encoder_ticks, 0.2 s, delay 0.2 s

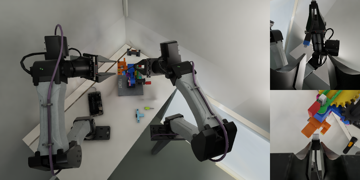R joints 15 56 52 -40 -22 102, 249 -37 233, 54 54 -65, -77 -1 -64, 15. L joints 4 52 73 -74 48 -80, 167 68 339, 46 -71 -53, 71 -6 70, 42. Camera -192 -8 837, 47 -2 -88, -2 -100 1
2223,2691,2642,1593,1792,3211,15,2098,2641,2883,1204,2593,1138,42

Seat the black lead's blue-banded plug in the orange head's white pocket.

2225,2672,2643,1615,1798,3228,0,2098,2641,2883,1204,2593,1138,41
